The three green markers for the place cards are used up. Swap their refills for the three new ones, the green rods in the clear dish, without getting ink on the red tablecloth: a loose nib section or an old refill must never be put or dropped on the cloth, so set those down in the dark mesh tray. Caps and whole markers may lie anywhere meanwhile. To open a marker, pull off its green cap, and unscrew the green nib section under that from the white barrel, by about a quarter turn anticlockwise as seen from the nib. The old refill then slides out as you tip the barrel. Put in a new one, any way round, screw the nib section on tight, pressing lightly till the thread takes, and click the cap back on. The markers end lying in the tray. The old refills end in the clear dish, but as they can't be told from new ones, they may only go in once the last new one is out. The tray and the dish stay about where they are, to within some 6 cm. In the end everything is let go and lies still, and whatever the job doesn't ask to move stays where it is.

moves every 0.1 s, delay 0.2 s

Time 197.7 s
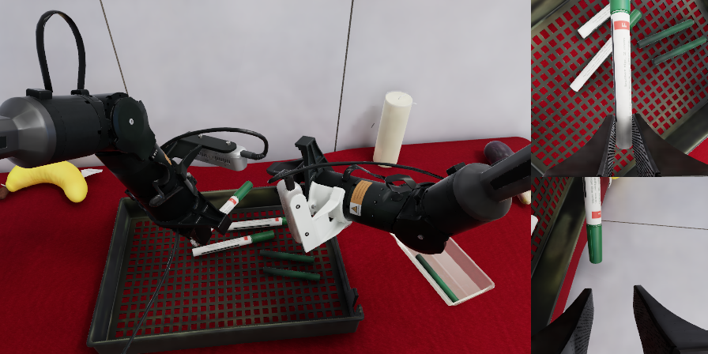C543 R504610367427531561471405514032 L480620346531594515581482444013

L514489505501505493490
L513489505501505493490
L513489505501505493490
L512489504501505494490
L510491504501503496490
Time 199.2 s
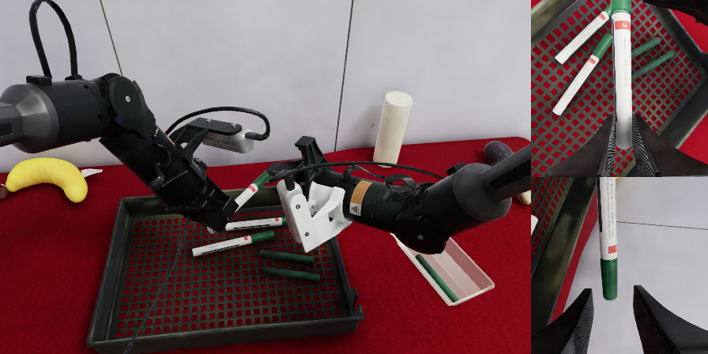C543 R504610367427531561471405514032 L486616348542590511574473438013

hold
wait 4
R496502502
R493504504499501500500
R491504506
R491502506499501501500
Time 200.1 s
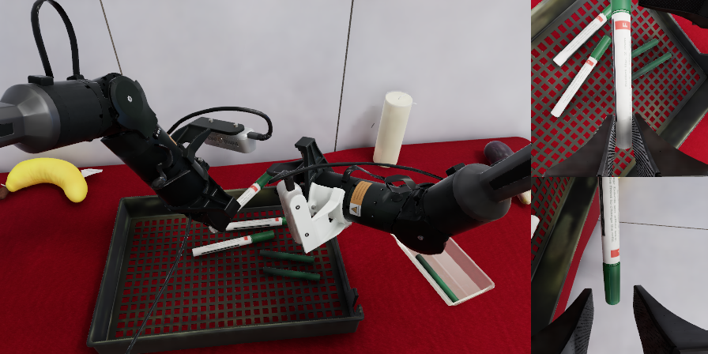C543 R504611368427532561471405514032 L486616348542590512573474437013

R491501506
R492501507
R492501508
R492501507
R494500505
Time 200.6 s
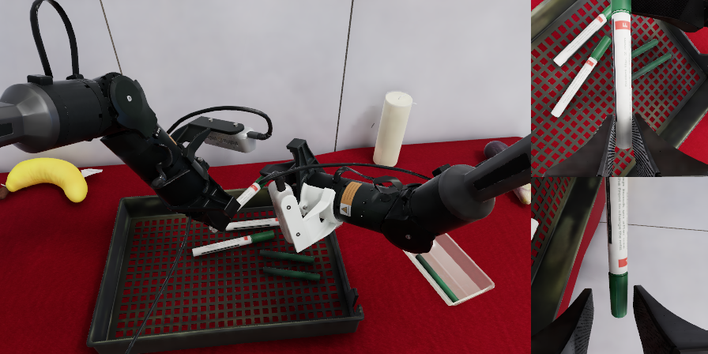C543 R502612369427531561471405514032 L486616348542590512573474437013

R496499503
R498499503
R498499503
R498499502499502501469
R499499501500501500469
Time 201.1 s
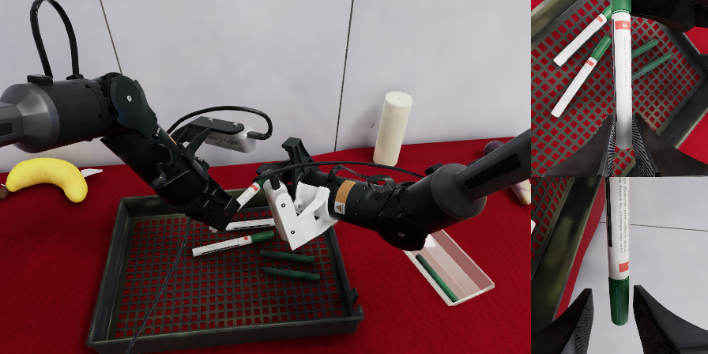C543 R500613371427532561471405515032 L486616348542590512573474437013

R499500500500500500483
R500501499500500499488
R500501499500500499488
R500501499500500499488
hold
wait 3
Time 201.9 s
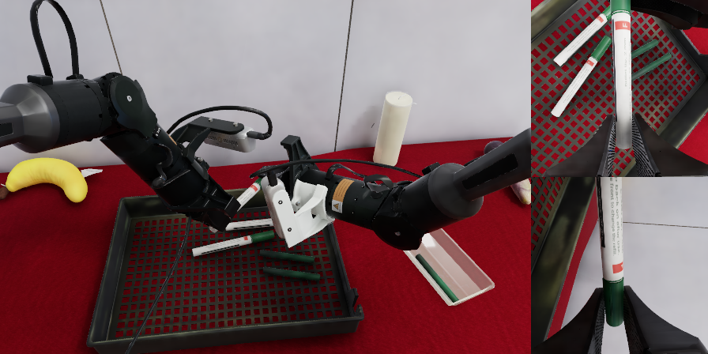C543 R500612371428531562472405515014 L486616348542590512574474438013

L500500500500501500533
L500500500500501500533
L499500500499500500523
R500497501 L499501499499500500505
R501497501 L499502498
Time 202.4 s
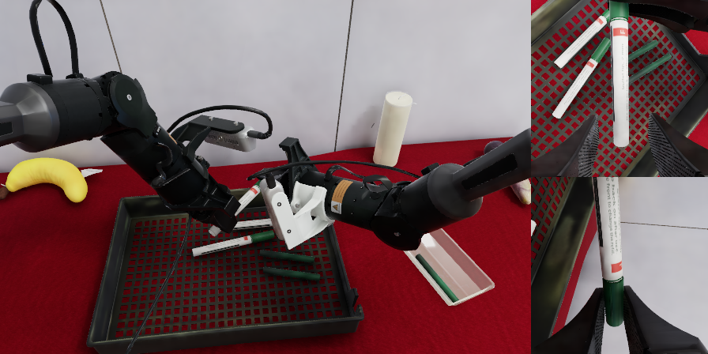C543 R500613371428533561470406516014 L486615348542590512573474437042

R500497501 L499502498
R500498501 L499502498
R501498501 L494502493502501502500
R501498501 L489501488506503503500
L490500491513506506500
L493498498518508508500
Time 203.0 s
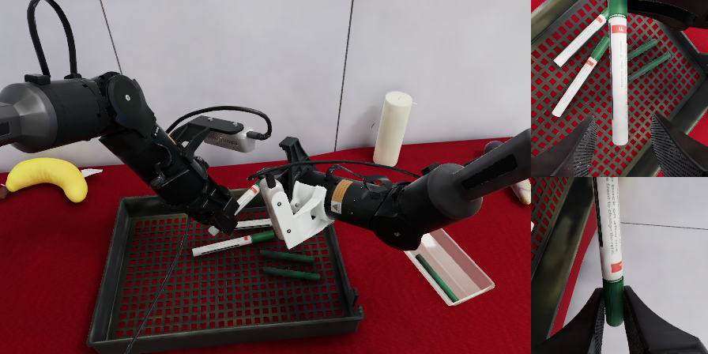C543 R500612371428532562471405515014 L485615346542590513573475436044

L496497502521510509500
L497497504521511510500
L496497504521511509500
L496497504521511508500
L497496503522512508500
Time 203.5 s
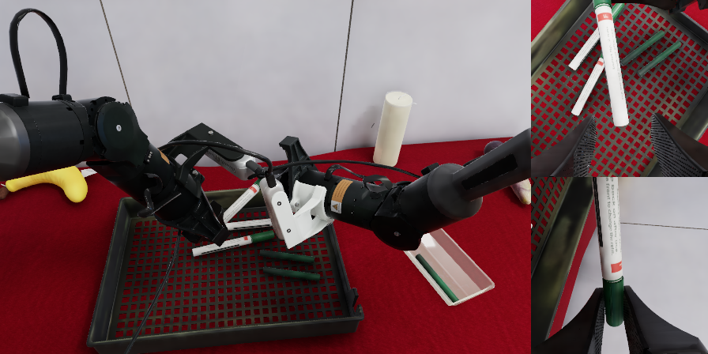C543 R500612371428532562471405515014 L483614346535589530565500424044

L498495504522513508500
L498494504522513507500
L498494504521513507500
R501499499496502495490 L498494504521514506500
R502498498493505490490 L499493503521514506500
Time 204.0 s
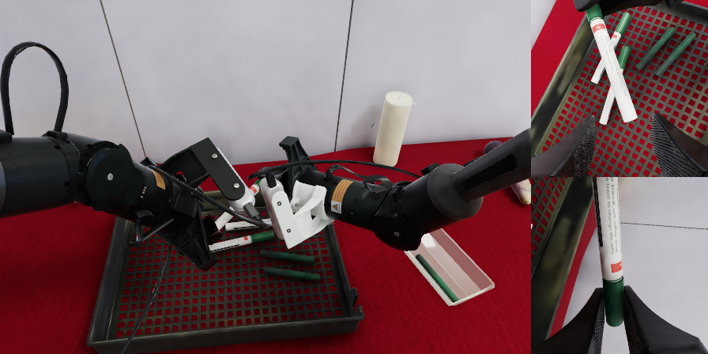C543 R500612371428532562471405515014 L482612346534582546551525418044

R504498498490508485490 L500493503521515505500
R502495498488509484490 L500492503521515505500
R502493499487509485490 L500492503522515504500
R503493498485509486490 L499492503521514503500
R503494497484508487490 L499491502520515502500
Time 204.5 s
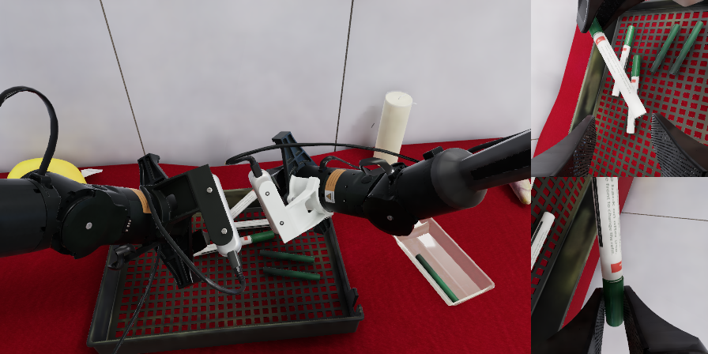C543 R502613370439550562459414529014 L481610347538571559531551419044

R503494496482508488490 L499491501519516501500
R503493495481508490490 L500491500519516500500
R501493493480506491490 L501490500519516499500
R500493491478505493490 L501490499519517498500
R500495491478504493490 L501491498519518498500
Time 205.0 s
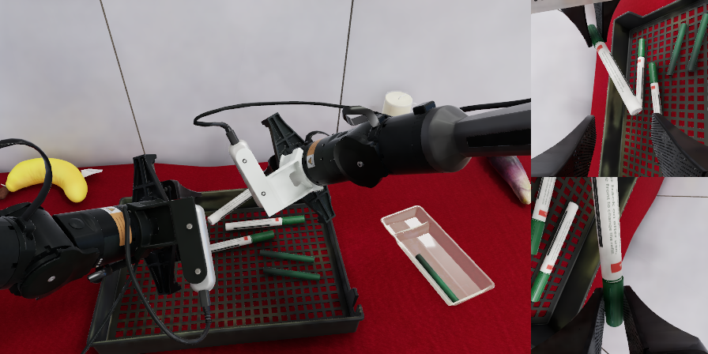C543 R504611370458572554450431553014 L480607348549556567513571431044

R501499490477502494490 L502494497518518497500
R502501490476502495490 L502496496517518496500
R503501491477501496490 L502496495515518494500
R503500491478500497490 L502496494515519492500
R502500492485499498490 L502496493513519491500
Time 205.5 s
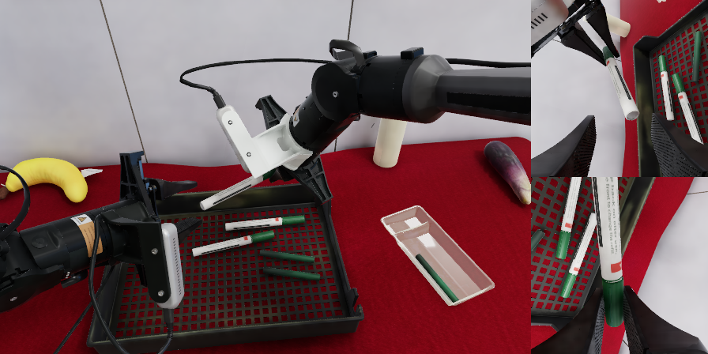C543 R504608368466588534450453573014 L479602349566535567503587451044

R500500493491498499490 L502495493512518490500
R499501494496498499490 L503495494508513493500
R498500495497498499490 L504497495504507495500
R498500496 L504500496501504497500
R498500496 L503501497500502498500
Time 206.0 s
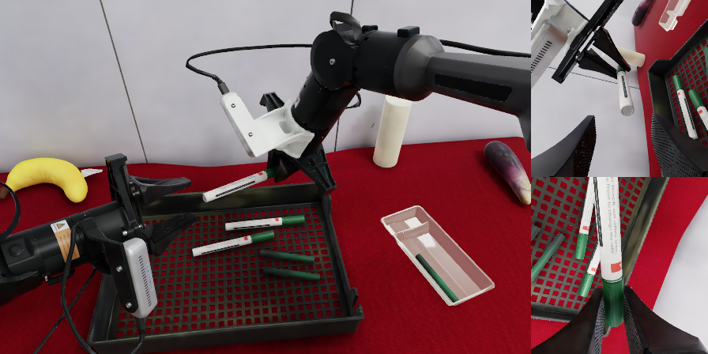C543 R505608367469593521451465580014 L479600348580518557504594465044

R498500496 L502501498
R498500497 L502501498
R499500498 L502501498
L501501498
hold
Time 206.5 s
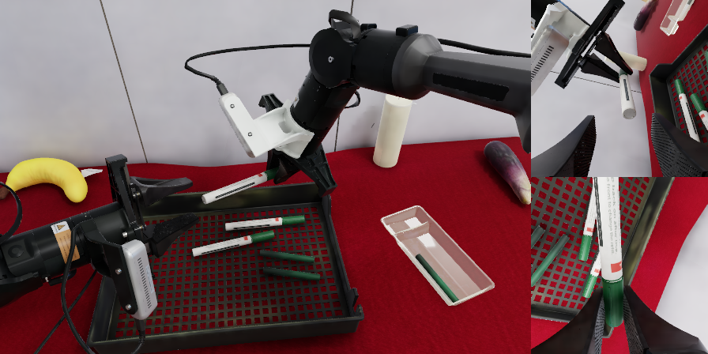C543 R505608367469593519450467580014 L480600347582516555504594466044

hold
hold
hold
L507504504
L512507508500498499500
L512506508
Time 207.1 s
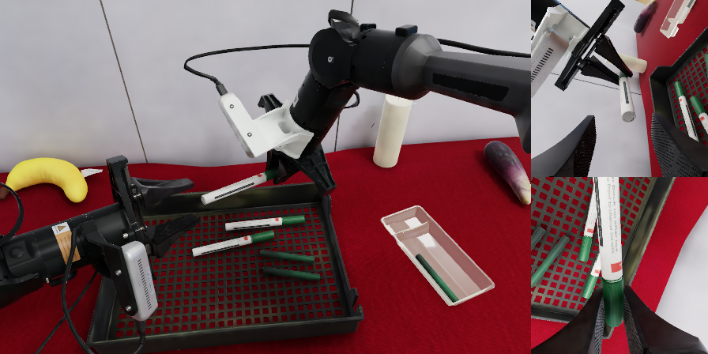C543 R505608366469593519449467580014 L480600347582516555505594465044

L511503510
L511500511
L511500511
L507500508
L506501507
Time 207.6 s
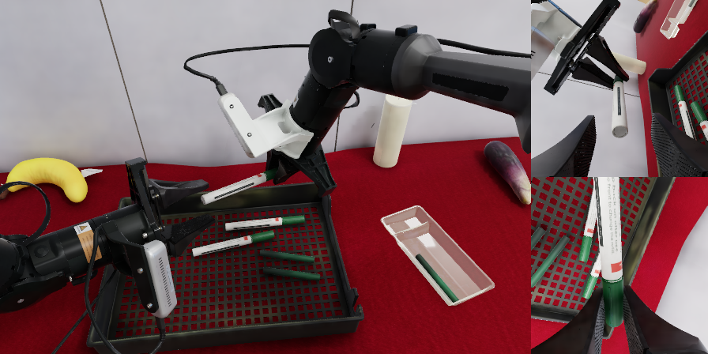C543 R505608366469593519449467580014 L486602350582515555506594465044

L506502508
L507502508
L507502508
L507502508
L504502506
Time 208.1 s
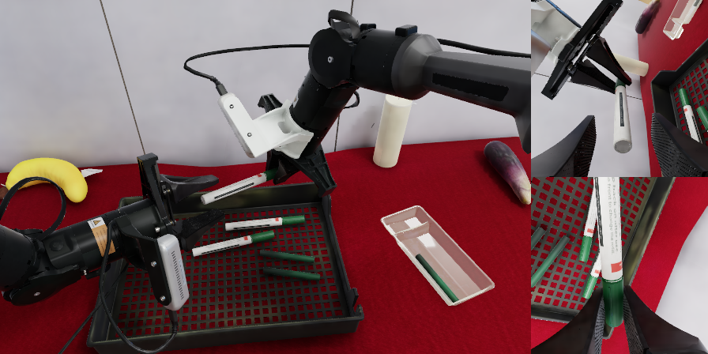C543 R505608366469593519449467580014 L488602352582515555506594466044

L502502504
L501501503
L501501503
L501501503500498501460
L500501503500498501460
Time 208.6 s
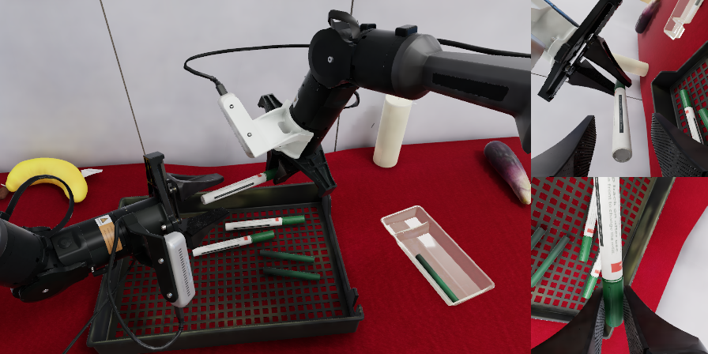C543 R505608366469593519449467580014 L489603353582515555506594466044

L500501502500498501472
L500500501500499501489
L500500501500499501489
L499500501499499501489
hold
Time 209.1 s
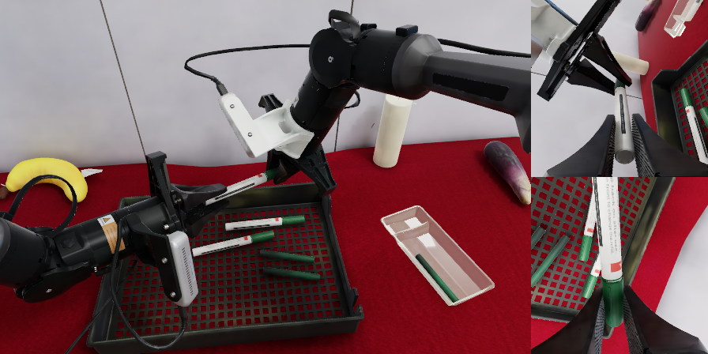C543 R505608366469593519449467580014 L490603353581515556506594466012

hold
hold
hold
hold
hold
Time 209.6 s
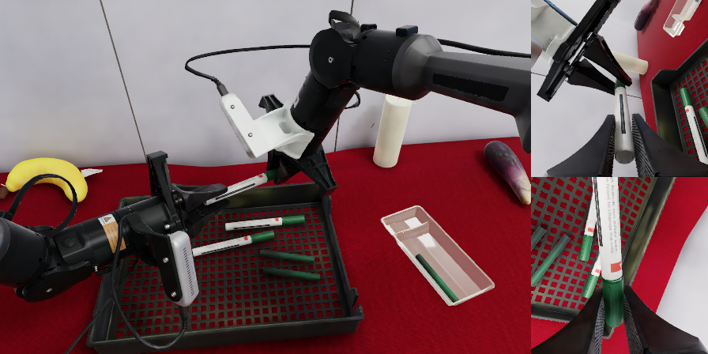C543 R505608366469593518449468580014 L490603353581516556505594466012

hold
R504500504
R509501508
R518502515
R526503521
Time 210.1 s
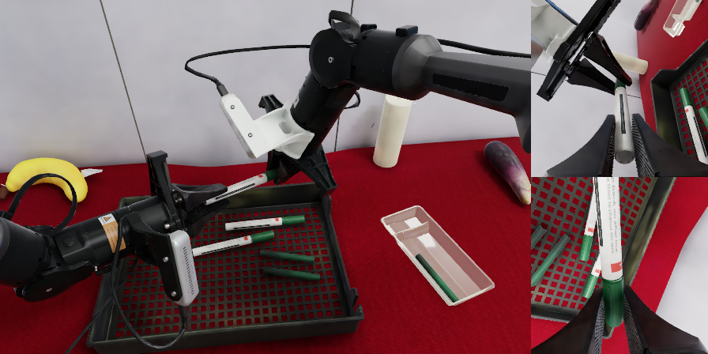C543 R505609366469593518448467579014 L490603353581516556505594465012

R537510515499502497490
R548517508498503493490
R548520503497503491490
R543520495496501489490
R540520490496500489490 L501498498
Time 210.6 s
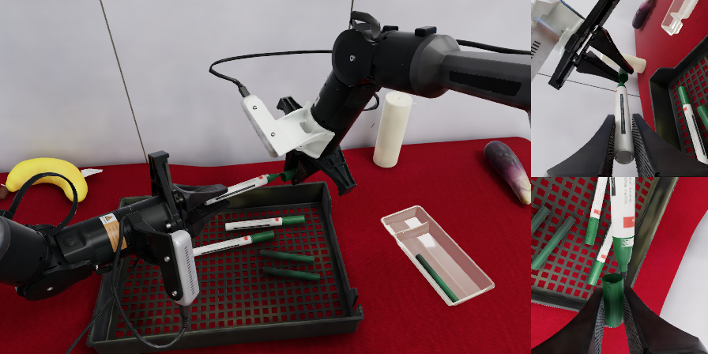C543 R514612369471594516448471580014 L489604354580518557505593465012

R541520487495501489490 L502498498
R543522487495501489490 L502498498
R544523488494501488490 L502498498
R543524488494501488490 L502499498
R539528489494499488490 L502499499
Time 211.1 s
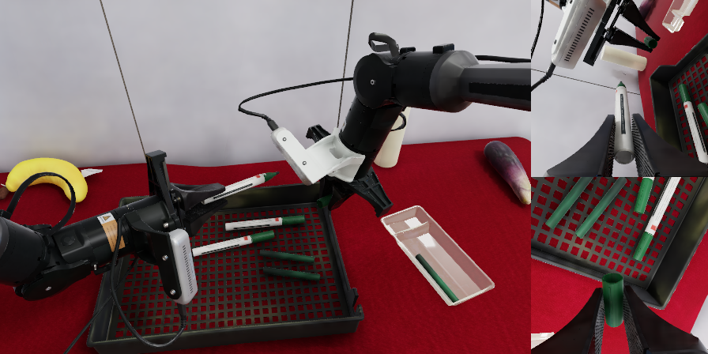C543 R527621363483598508445484582014 L489603354580517557505593465012

R535533490493499488490
R531535492493498488490
R524542494493498490490
R518546497495498492490
R512533499497499495490
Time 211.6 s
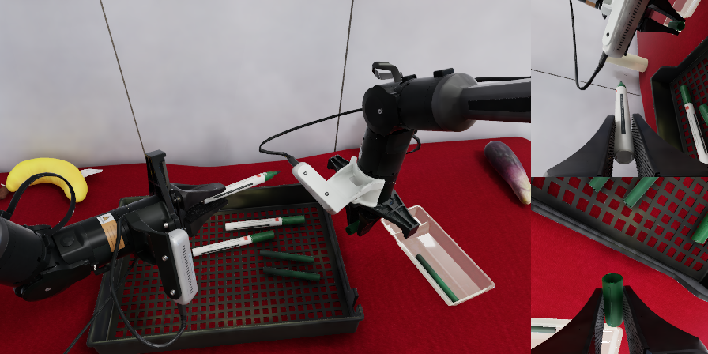C543 R538632358497600500442498581014 L489603354580517557506593465012

R510525502499500497490
R509519503
R508514503
R509510502
R509506502500501498514
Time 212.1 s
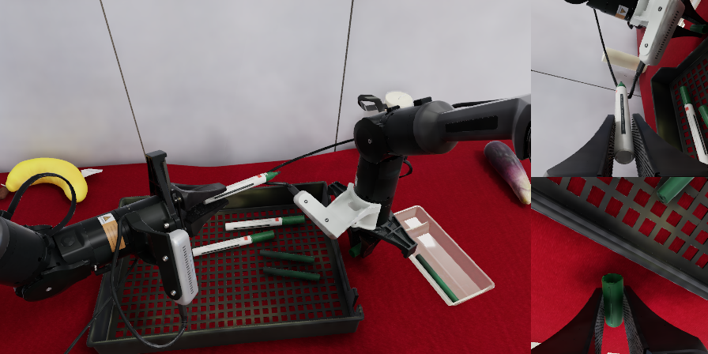C543 R540642357501600496440504580014 L489603354581517557506593465012

R509505502500501498513
R509504501500500498509
R509503501
R508489501500501499505
R505474501500501500505
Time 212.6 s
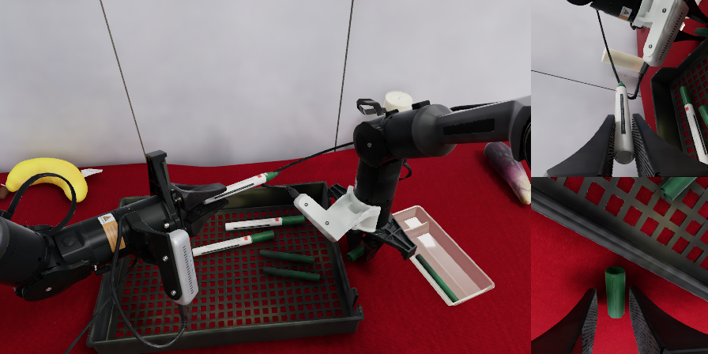C543 R541643357502600496440504580025 L489603354581517557506593465012

R501455501504503503500
R498441502507505506500
R487437501509504509500
R477440497509502511500
R465448493507499511500
